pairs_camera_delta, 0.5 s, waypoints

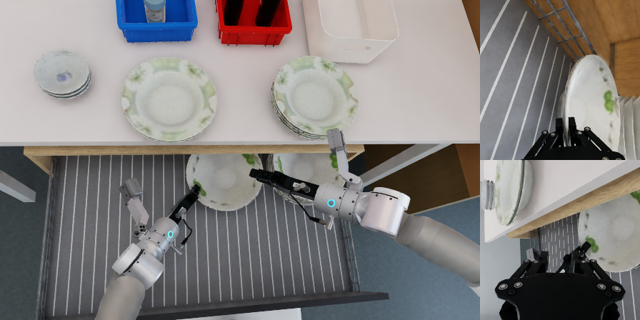R 40 34 740, -82 -23 53, 45 31 84, 28. L -115 75 898, 34 -53 78, 61 -51 -61, 7. Camera 728, 17 -32 -93

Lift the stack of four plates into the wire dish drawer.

R: position x=+8 y=-10 z=-10 rotation rx=+0.5 ry=-0.1 rz=+0.2 grip=+1 | L: position x=-1 y=+5 z=-10 rotation rx=+0.1 ry=+0.1 rz=-0.4 grip=+21
